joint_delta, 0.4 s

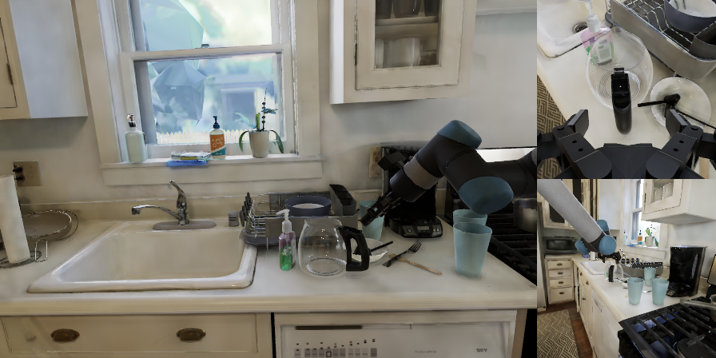R joints -198 -79 121 -167 -67 -28, 628 44 176, 62 21 -75, 31 -95 -1, 85. Camera 50 672 464, 85 -48 -21, -50 -87 -4

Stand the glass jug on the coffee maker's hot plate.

R506544492454523476500
